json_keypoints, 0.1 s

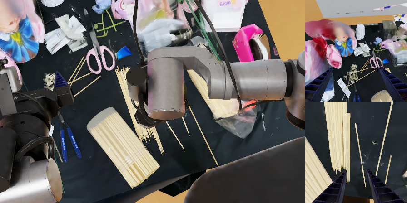R 300 -19 44, 0 4 -100, 7 -100 -4, 46. L 437 216 244, 80 -13 -58, -15 -99 3, 103. Camera 155 60 1009, 20 -7 -98, -35 -94 0
{"right": {"points": [299.7, -24.1, 164.0, 297.4, 13.9, 45.4, 301.9, -52.2, 42.7]}, "left": {"points": [340.7, 232.1, 313.8, 427.9, 154.9, 245.5, 445.8, 277.0, 242.0]}}

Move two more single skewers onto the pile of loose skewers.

{"right": {"points": [285.3, -38.5, 159.9, 282.2, -3.6, 40.4, 288.4, -69.7, 39.4]}}
